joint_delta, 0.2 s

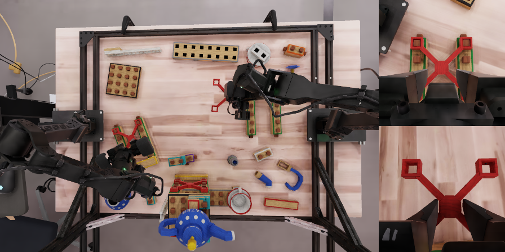R joints -20 92 55 -24 -9 -15, 107 -97 88, 2 50 -87, 100 -6 -1, 30. L joints -33 96 62 -80 -17 33, -60 272 96, 45 17 -87, 35 -94 0, 41. Camera -2 8 850, 0 5 -100, 0 -100 -5

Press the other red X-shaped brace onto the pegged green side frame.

R520361439421501501483 L500500500500500500501
